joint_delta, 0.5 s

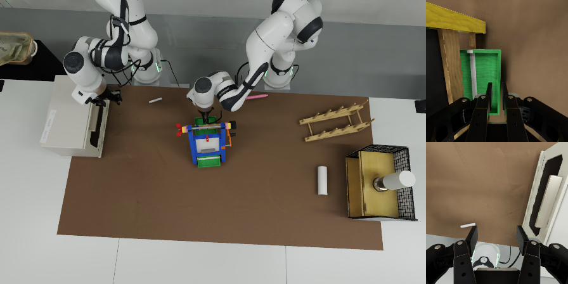R joints -18 -30 9 -132 5 101 -18, 389 -424 287, 0 3 -100, 13 -99 -3, 60. L joints 4 10 -57 -127 13 133 25, 352 -22 68, 0 -2 -100, -99 -13 0, 17. Camera 875 42 1449, -27 -1 -96, -4 100 0

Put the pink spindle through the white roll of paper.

R575422494384578576413501 L526388474501371436570499
